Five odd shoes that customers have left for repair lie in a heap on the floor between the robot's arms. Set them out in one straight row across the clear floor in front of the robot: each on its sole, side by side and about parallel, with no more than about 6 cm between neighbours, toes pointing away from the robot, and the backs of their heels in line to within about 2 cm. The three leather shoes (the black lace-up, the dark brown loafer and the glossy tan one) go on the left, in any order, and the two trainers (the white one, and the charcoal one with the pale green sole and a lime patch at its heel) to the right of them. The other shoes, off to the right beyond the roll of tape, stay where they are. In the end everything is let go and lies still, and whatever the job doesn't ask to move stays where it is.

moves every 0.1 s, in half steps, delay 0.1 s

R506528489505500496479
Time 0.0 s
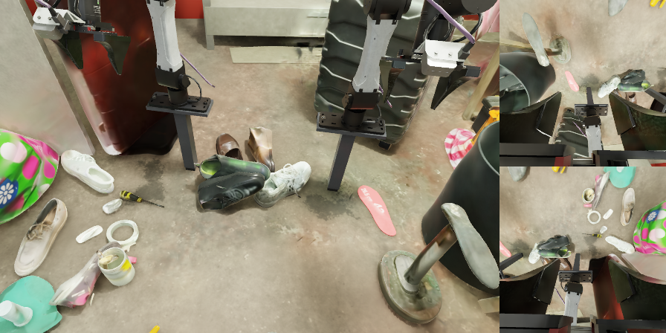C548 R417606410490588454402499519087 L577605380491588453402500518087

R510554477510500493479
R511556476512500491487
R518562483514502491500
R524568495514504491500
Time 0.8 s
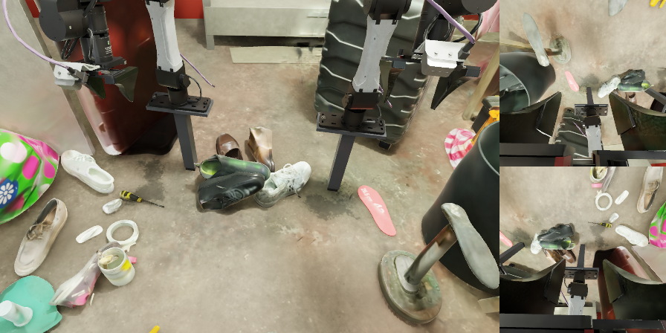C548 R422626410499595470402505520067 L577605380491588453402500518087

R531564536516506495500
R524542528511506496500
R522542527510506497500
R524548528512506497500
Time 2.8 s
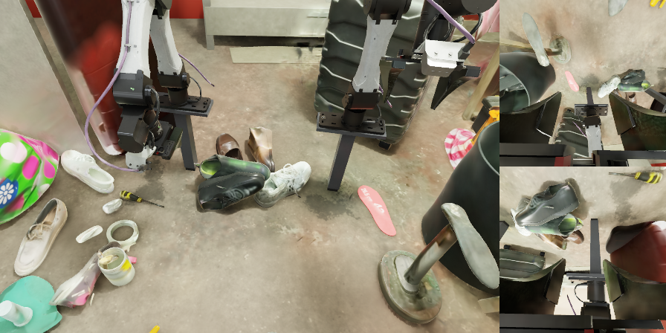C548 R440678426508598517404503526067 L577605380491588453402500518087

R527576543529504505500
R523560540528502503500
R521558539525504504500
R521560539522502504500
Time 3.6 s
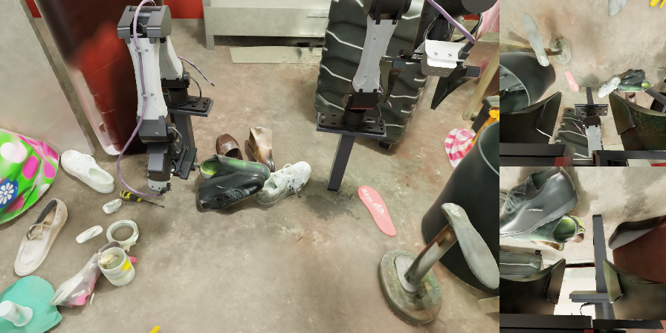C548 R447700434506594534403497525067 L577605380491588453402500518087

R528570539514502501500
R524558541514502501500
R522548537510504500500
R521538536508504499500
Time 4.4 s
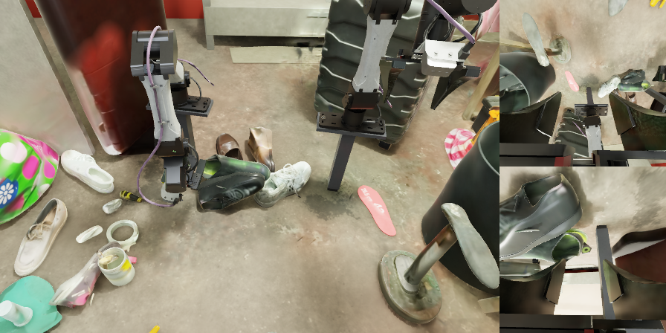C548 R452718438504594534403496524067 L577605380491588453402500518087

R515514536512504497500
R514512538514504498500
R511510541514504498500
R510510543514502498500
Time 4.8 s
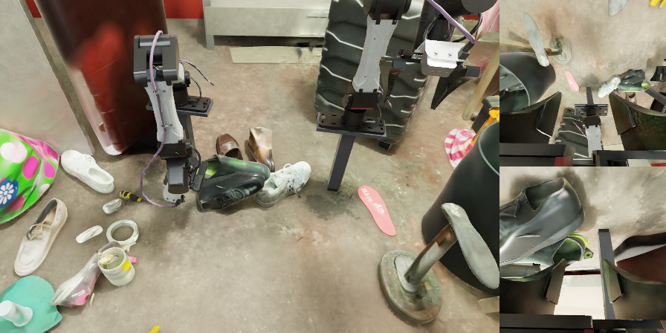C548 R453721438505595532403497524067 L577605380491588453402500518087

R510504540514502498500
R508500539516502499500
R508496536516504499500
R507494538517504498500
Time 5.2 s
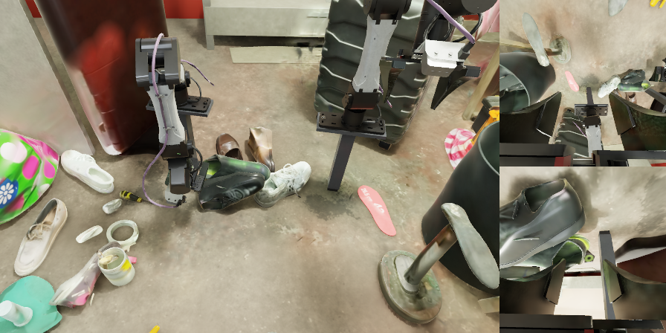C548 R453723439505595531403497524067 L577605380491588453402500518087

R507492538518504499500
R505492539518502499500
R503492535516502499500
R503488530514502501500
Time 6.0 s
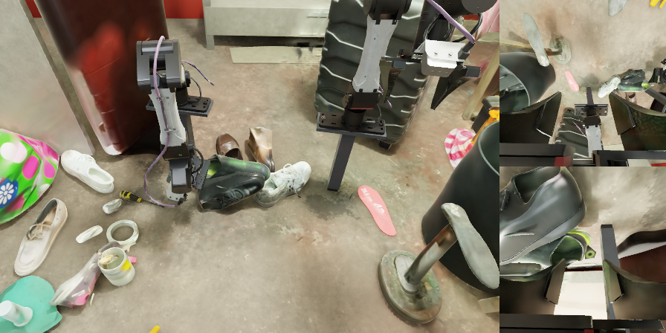C548 R454722443506593537403496526067 L577605380491588453402500518087

hold
hold
R499500494
R499500494
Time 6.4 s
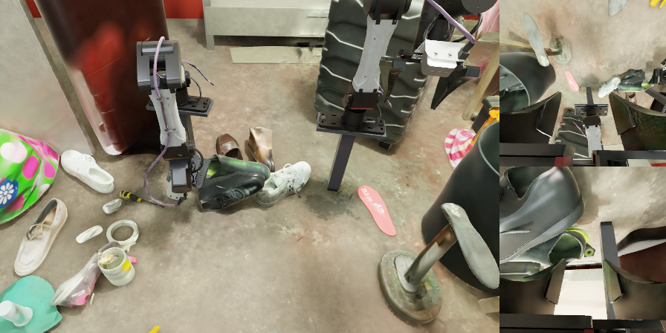C548 R454722444506592539403495525067 L577605380491588453402500518087

R499500494
R499502494
R499500494
R499500494
R499500494
R499502494
R501500496
R500500497
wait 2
R502508507496500499500
R505516516494502498500
R507528528494502498500
R510540533494502498500
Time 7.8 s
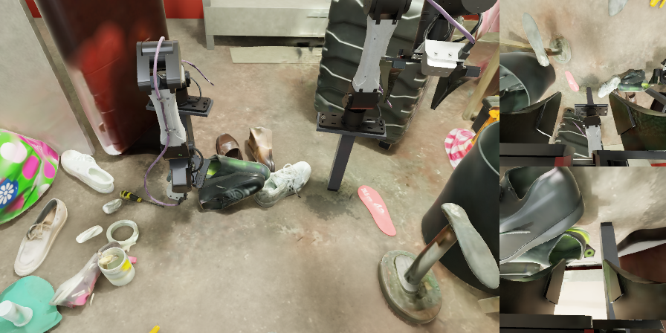C548 R454723445506592539403496526067 L577605380491588453402500518087

R515550529494502498500
R518554526491502498500
R519554522490504497500
R517552521490504497500
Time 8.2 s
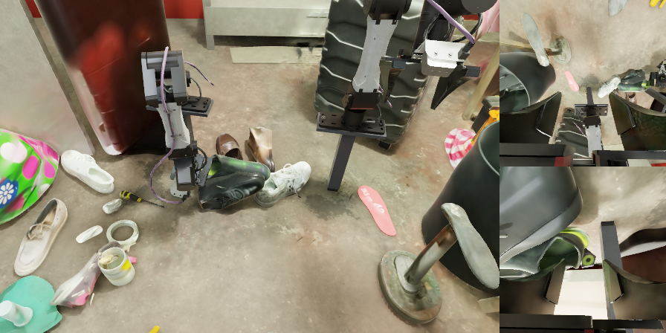C548 R455728452505591540403495525067 L577605380491588453402500518087

R515546516490504497500
R514540511490504497500
R512526504490504497500
R510518497490504497500
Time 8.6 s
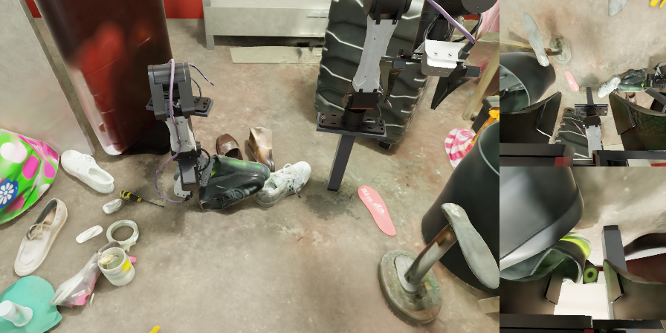C548 R456733455506592540403495525067 L577605380491588453402500518087

R507510498492504497460
R507508500494504498460
R506506502496502499460
R505506504497502498472
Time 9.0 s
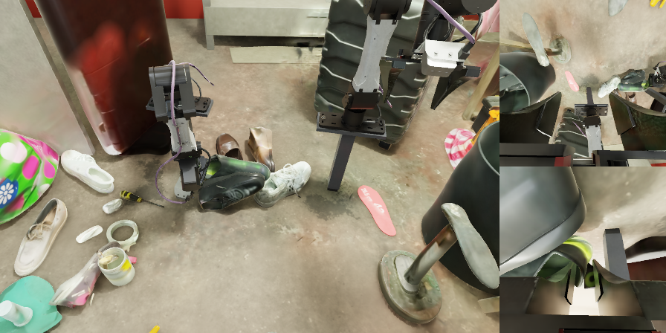C548 R457735455506593537403496526026 L577605380491588453402500518087

R505504504497502498478
R506502502498502499478
R504500501500502497479
R509476502
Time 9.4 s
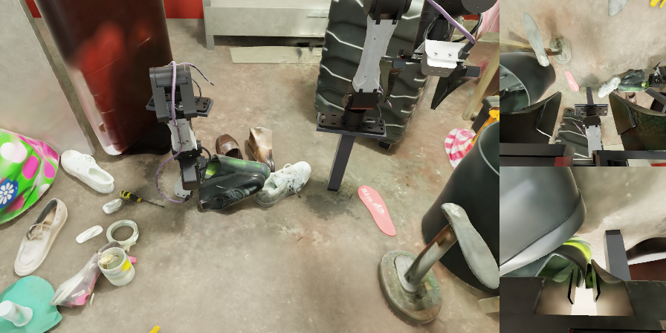C548 R457736455506593535404496527022 L577605380491588453402500518087

R514452501
R524412501
R533380493
R537356498
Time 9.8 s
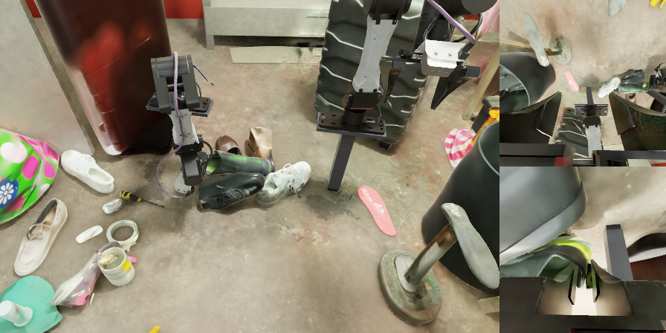C548 R458730455506594533403497526022 L577605380491588453402500518087

R537346511510502497490
R523386523516504499490
R509426534520504500490
R495462544523504503490
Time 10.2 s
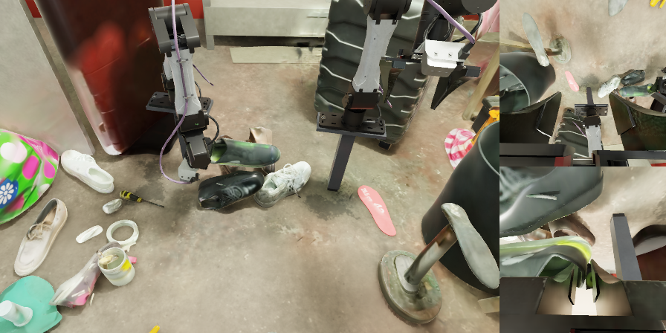C548 R464712451508596527403500525022 L577605380491588453402500518087

R496472535519502502490
R500476520513502500490
R502480514510502497490
R503482510507500498490
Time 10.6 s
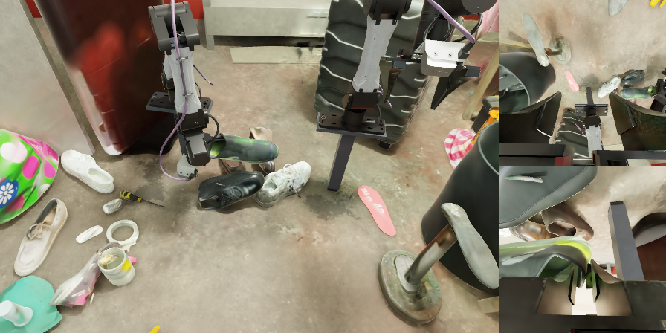C548 R463710455506594534404497527022 L577605380491588453402500518087

R503486502
R504490498
R504494495
R502498494
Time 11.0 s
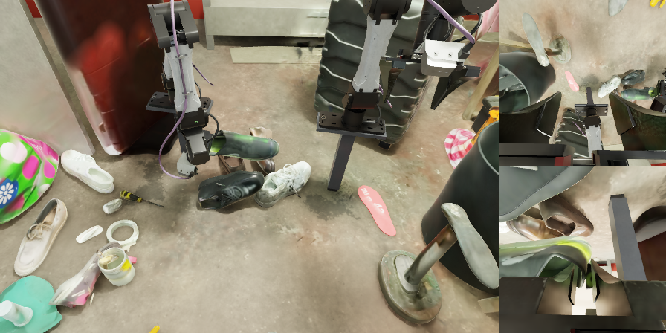C548 R463708457507593537404496527022 L577605380491588453402500518087

R502500494
R500502493
R501502496
R501502496
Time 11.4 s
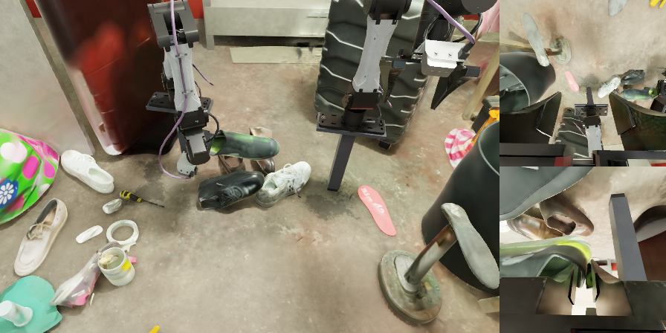C548 R463708456507593537404497527022 L577605380491588453402500518087

R501502496
R500502497
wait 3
R504492475497508500490
R508482456494516501490
R516442437487520490490
R517408435483522479490
R508418433488526486490
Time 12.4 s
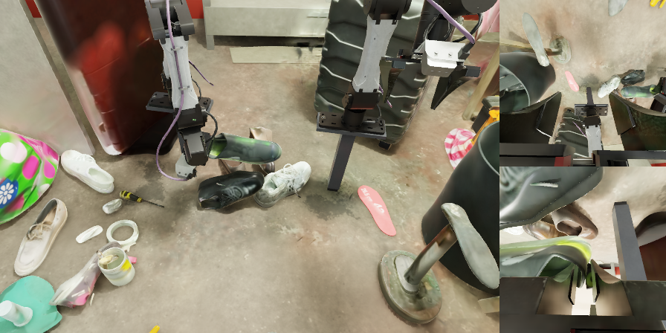C548 R465704448512595529405502532022 L577605380491588453402500518087

R501446433496526495490
R492478434505528504490
R484502432509532512490
R478518430511536516490
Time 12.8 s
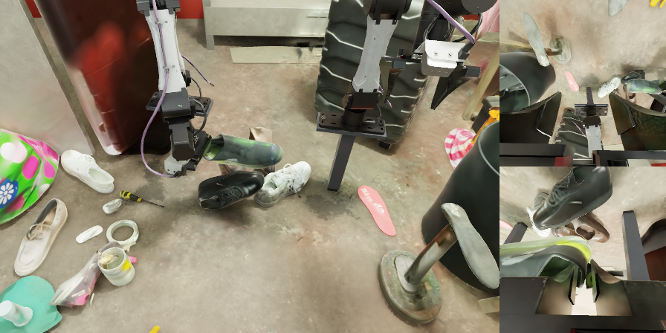C548 R465694434519596519410510542021 L577605380491588453402500518087

R476526432510536520490
R470534430509536524490
R464540428508538526490
R462542434508536526490
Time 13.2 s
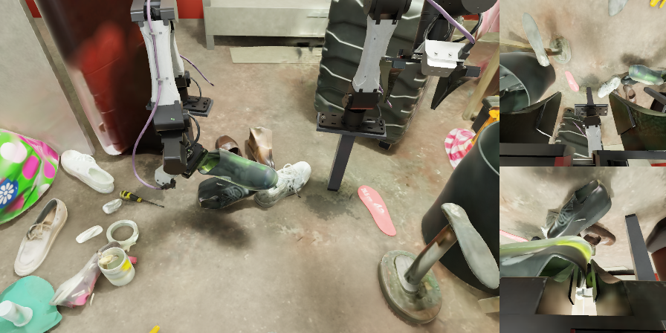C548 R463696422517597518417504556021 L577605380491588453402500518087

R457548435507538528490
R455550433507540530490
R459550441507536528490
R454554442507538530490
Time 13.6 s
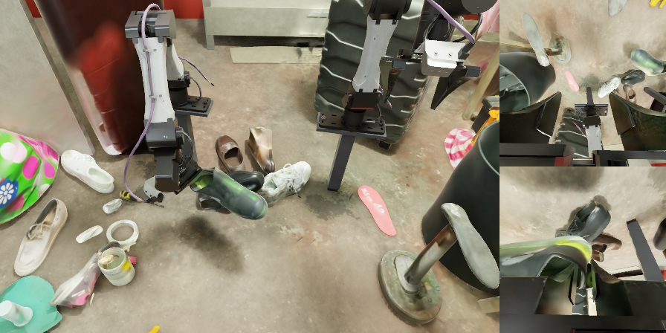C548 R459701411510598518427495568021 L577605380491588453402500518087

R450558444507540530490
R454556452505536529490
R449560451506538532490
R445564450506540535490
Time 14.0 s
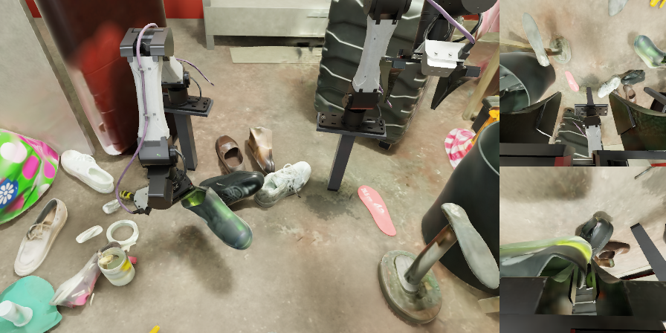C548 R454707402504598519440487579021 L577605380491588453402500518087

R451556458504534531490
R446558459503538532490
R443560462505542536490
R441562455504546541490
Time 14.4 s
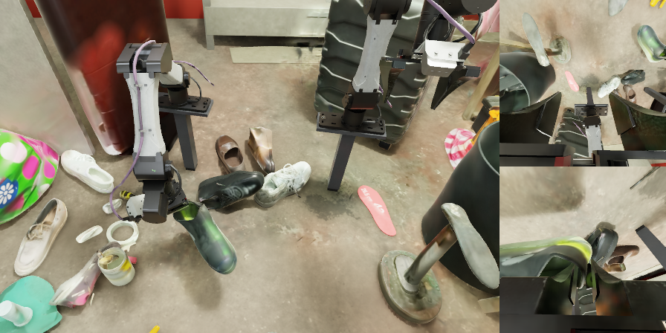C548 R449714395497598520454481587021 L577605380491588453402500518087

R440560457502550544490
R445544470502550547490
R451532475502550547490
R465528481500550550490
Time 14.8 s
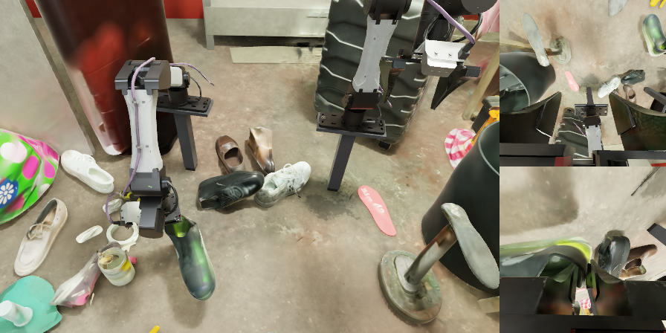C548 R444719388488597522477476594021 L577605380491588453402500518087

R474530485498550552490
R479548494500538543490
R482560501500524533482
R478566506501516526482
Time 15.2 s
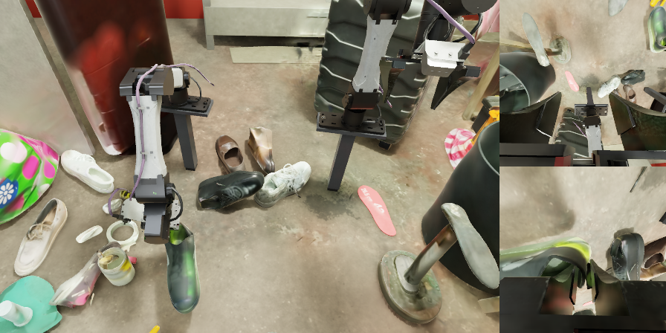C548 R443722385479595525499474597019 L577605380491588453402500518087

R475560503500510523482
R475554493497508520490
R477546485493504520490
R477544485493504520490
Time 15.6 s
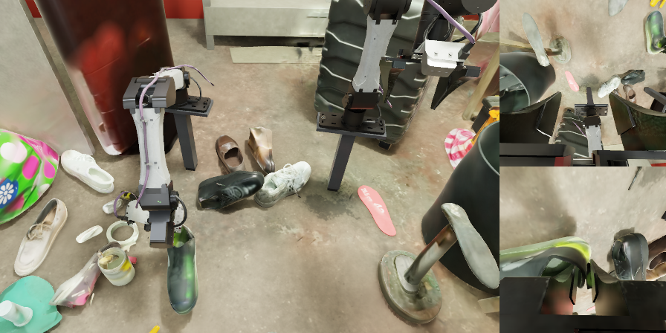C548 R443727387478593530504471595019 L577605380491588453402500518087

R477544485493502520490
R478548483491502518490
R478548483491502518490
R479542481490502520490
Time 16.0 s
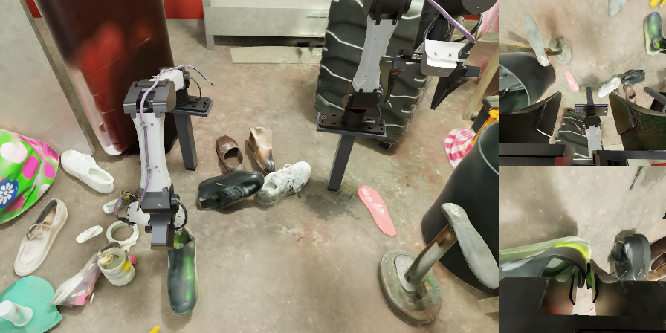C548 R443730388478593531505470595019 L577605380491588453402500518087

R477536480490502520490
R479532479488502519490
R479530479489502517490
R477530480489502517490
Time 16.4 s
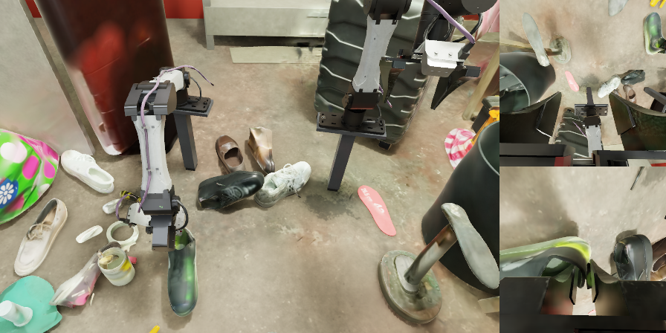C548 R443731388478593531506470595019 L577605380491588453402500518087

R477530480489502517490
R479526484492500517490
R483516489495500514490
R489506492496500509490
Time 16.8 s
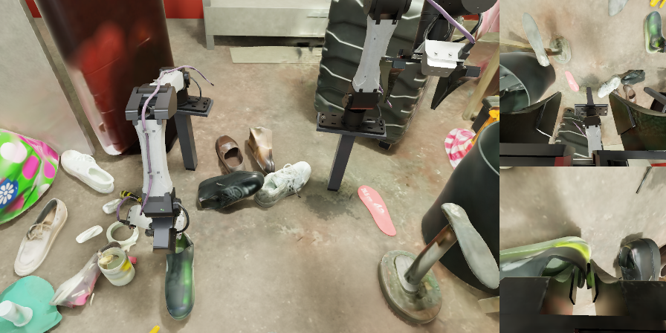C548 R441734386474592529508473596019 L577605380491588453402500518087

R492500494496500505490
R495498496
hold
R500496503
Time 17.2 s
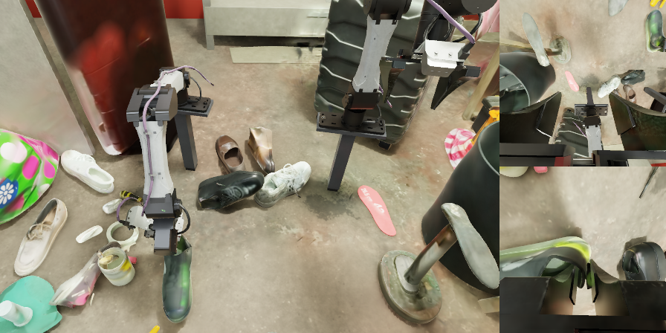C548 R440735385471592527509475596019 L577605380491588453402500518087

R500496503
R500496503
R500496503
R500496503
R500498503
R500498503
R500498503
R500498503
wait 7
R504508498500504500490 L478518493505498504500
R504520495500510500490 L454536485508498506500
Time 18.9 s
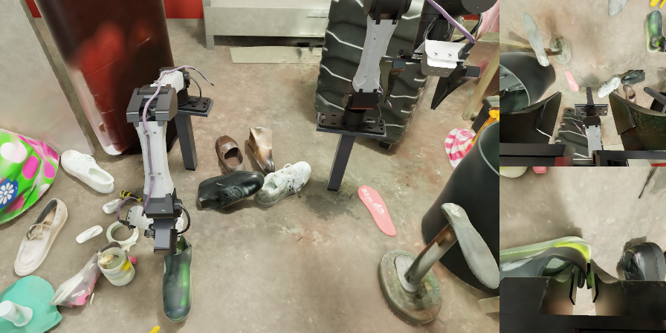C548 R440735385470592527509475596019 L577605380491588454402500518087

R504522495500512500490 L453538482508496506500
R504526495501510498490 L449544491511492506500
R505530504503508500490 L452550501515486504500
R503532510506506499490 L445562513519484502500
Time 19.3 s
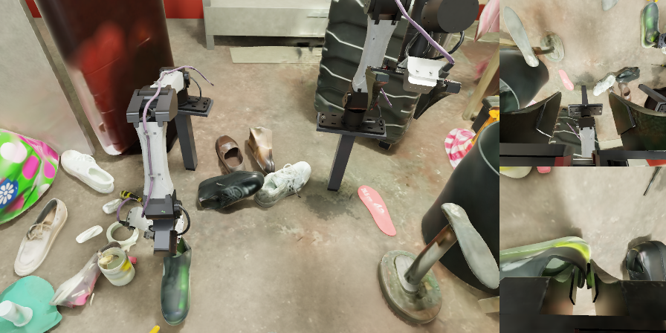C548 R440736383471592526511477597019 L569612380488591459402495518087

R504530511506504499490 L460544510513486500500
R502528507 L471544521512484497500
R504528505 L476544532512482494500
R502530504 L472556549516482492500
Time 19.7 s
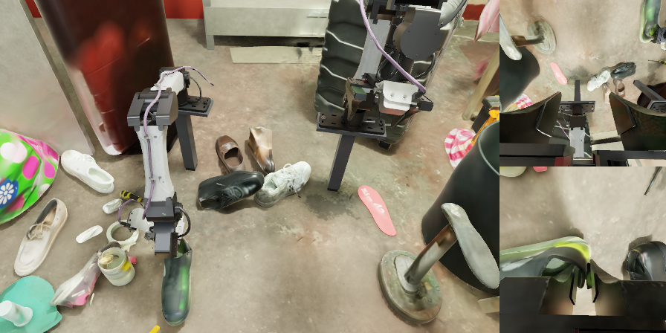C548 R441738384471592527511476596019 L562621384489594469401493514087

R504528505 L479534541509484494500
R502524507503504500526 L486528545506484492500
R504520505501504498526 L488530549507484490500
R502520504501504498523 L484544563512486487500
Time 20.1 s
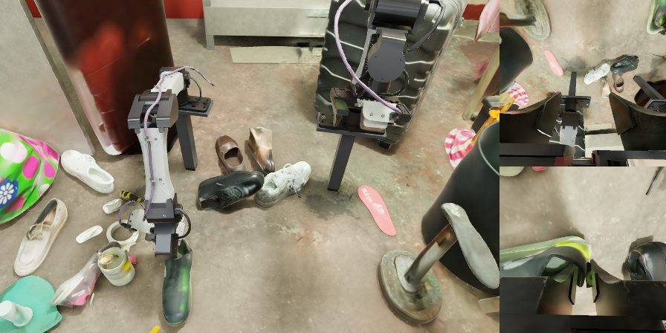C548 R441739384471592527512475596021 L558628390493597477400495509087

R502520504 L491532548508488489500
R502520504 L491534546508490489500
R502520507 L488540546508492486500
R502520511 L481552558512496484500
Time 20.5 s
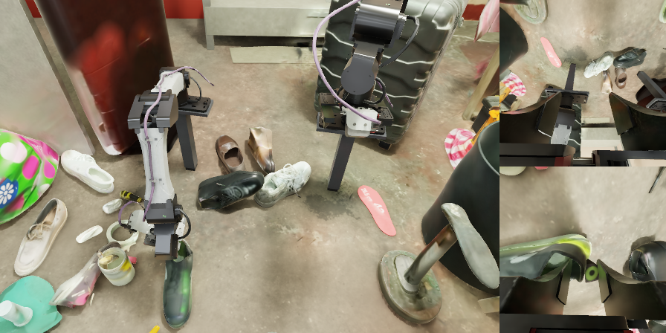C548 R441739383472592526512476596044 L554637399500599486400501506087

R502514511 L486538545507496488500
R500500503 L484538538507496488500
R499486494 L478542536507498488500
R499478492 L471554545511504486500
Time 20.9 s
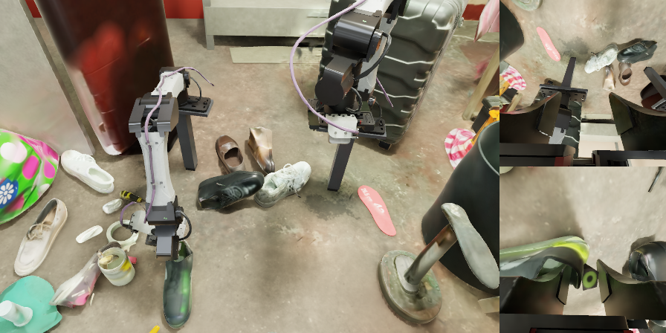C548 R441742385472592529513474596044 L550645406505600492400505507087

R499478492 L479546537510502487500
R500468490 L479550534510502487500
R498460489 L473554535510502487500
R498450486 L466562545512506484500
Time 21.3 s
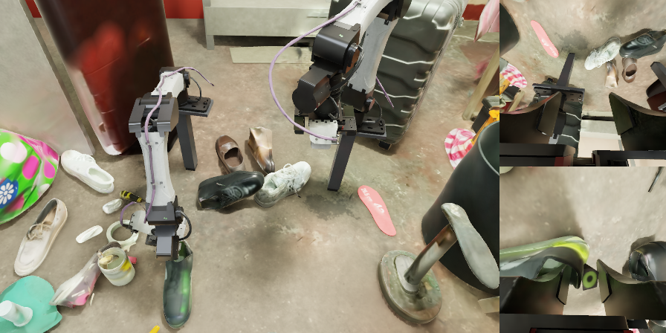C548 R441742385472592529513474596044 L545652412508600497401509512087

R498450486 L476550535510504487500
R497430480 L477548537507504488500
R497408478 L474550541506504489500
R496390472 L467560553510508487500
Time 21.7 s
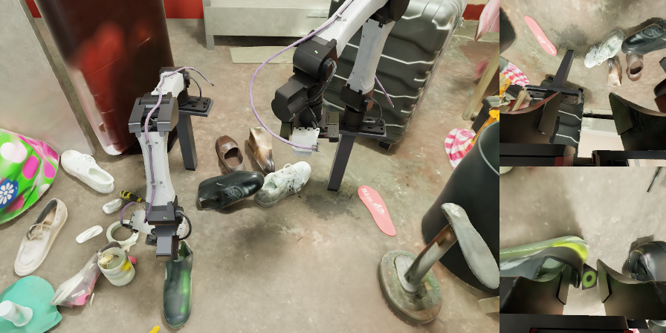C548 R441741385472592529513474596044 L539661417513599500402512517087

R496400472 L479550541510504487500
R492398481499494502540 L479548544507500490500
R485396494502486501540 L477550550506500492500
R480388503502480501528 L472560564508504489500
